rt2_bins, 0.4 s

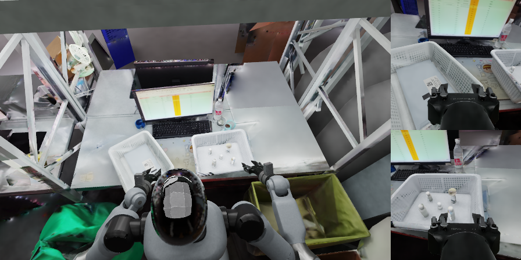R 388 -382 171, 75 21 -63, 20 -98 -9, 62. L 380 177 181, 76 -18 -63, -13 -98 12, 61. Camera -136 -29 1316, 57 -4 -82, -7 -100 0

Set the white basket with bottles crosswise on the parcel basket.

0 150 118 127 130 132 124 105 147 89 125 120 133 137 104
